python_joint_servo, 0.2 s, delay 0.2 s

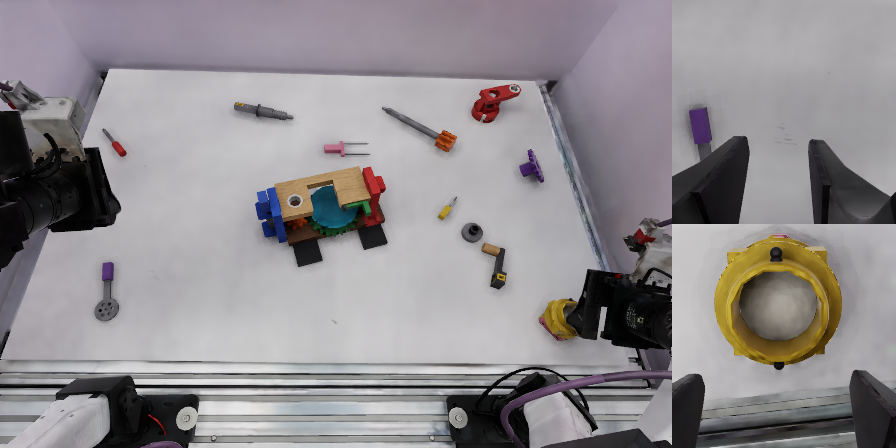R joints -55 55 40 -54 -22 -44, 141 -432 103, 50 -7 -86, -12 -99 1, 63. L joints 3 60 60 -46 -2 -1, 277 325 216, 70 6 -71, 9 -100 0, 28. Camera -2 3 704, 46 -3 -89, 0 -100 3
right.servo_j([-0.959, 0.951, 0.698, -0.936, -0.390, -0.760])
right.gripper.move(0.063)
left.servo_j([0.050, 1.042, 1.054, -0.804, -0.026, -0.017])
left.gripper.move(0.028)

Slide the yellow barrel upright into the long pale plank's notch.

right.servo_j([-0.904, 0.992, 0.640, -0.826, -0.365, -0.709])
left.servo_j([0.050, 1.042, 1.054, -0.804, -0.026, -0.016])
